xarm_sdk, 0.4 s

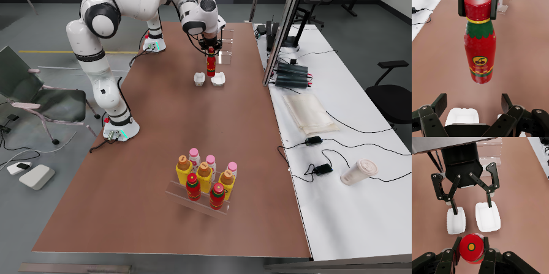R 530 -130 339, 6 53 -84, 99 -11 0, 36. L 532 -36 253, 8 -69 -72, -100 -8 -3, 81. Camera 534 -1246 930, -2 59 -80, 100 4 0
right.set_servo_cartesian([529.6, -130.1, 339.2, 179.7, -32.5, 83.7])
right.set_gripper_position(358)
left.set_servo_cartesian([532.5, -35.7, 252.7, -177.5, -44.2, -87.4])
left.set_gripper_position(808)

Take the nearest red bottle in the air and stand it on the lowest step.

right.set_servo_cartesian([526.7, -131.2, 337.2, 179.8, -32.7, 83.9])
right.set_gripper_position(0)
left.set_servo_cartesian([524.1, -58.7, 258.9, -179.9, -44.6, -88.0])
left.set_gripper_position(812)
